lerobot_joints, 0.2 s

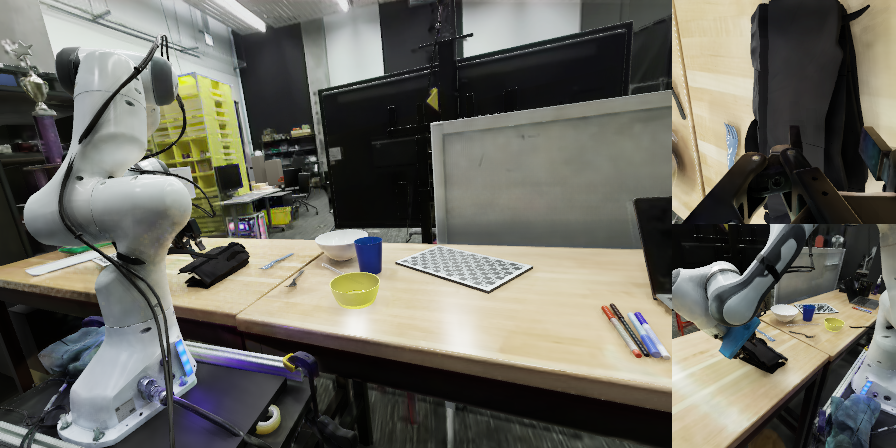R joints 25 23 19 -113 -31 103 67, 416 254 80, -6 -59 -81, 10 80 -59, 49. Camera -385 -563 358, 91 36 -22, 34 -93 -12
{"j1.pos": 25.0, "j2.pos": 23.2, "j3.pos": 19.2, "j4.pos": -113.2, "j5.pos": -30.9, "j6.pos": 102.9, "j7.pos": 66.7, "grip.pos": 54}

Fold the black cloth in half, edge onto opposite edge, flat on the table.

{"j1.pos": 18.9, "j2.pos": 14.6, "j3.pos": 20.2, "j4.pos": -122.1, "j5.pos": -26.2, "j6.pos": 113.1, "j7.pos": 61.5, "grip.pos": 42}
